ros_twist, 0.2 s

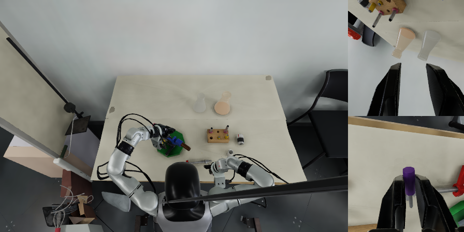R 174 -161 59, 9 15 -98, -9 99 14, 11. L 347 41 227, 45 -66 -60, 57 73 -38, 27. Camera -96 17 1053, 53 1 -85, -3 -100 -3

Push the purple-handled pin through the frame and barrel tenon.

right_twist: {linear: {x: 0.033, y: 0.118, z: 0.044}, angular: {x: 0.38, y: -0.17, z: -0.20}}
right_gripper: {position: 0.000}
left_twist: {linear: {x: 0.020, y: 0.007, z: 0.025}, angular: {x: -0.35, y: 0.09, z: 0.31}}
left_gripper: {position: 0.029}
